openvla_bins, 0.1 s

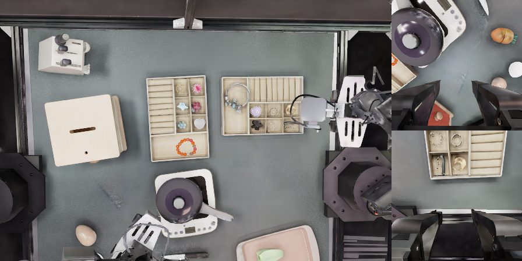R 331 -45 769, -4 -4 100, 2 -100 -4, 39. L -132 226 729, -9 -8 99, -56 83 1, 46. Camera 868, 7 7 -99

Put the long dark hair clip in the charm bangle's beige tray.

128 128 128 128 128 128 186 121 130 127 128 128 128 211
